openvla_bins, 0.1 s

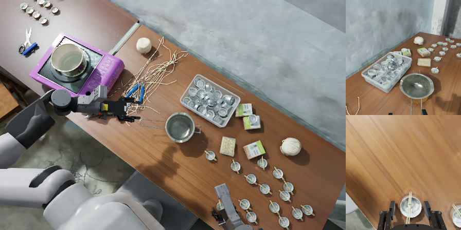R 198 379 949, -8 3 100, 96 -28 9, 53. L -140 -19 896, 90 9 43, 3 96 -27, 55. Camera 1034, 0 -27 -96

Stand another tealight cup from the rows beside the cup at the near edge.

128 129 128 128 128 128 196 128 128 128 128 128 128 205
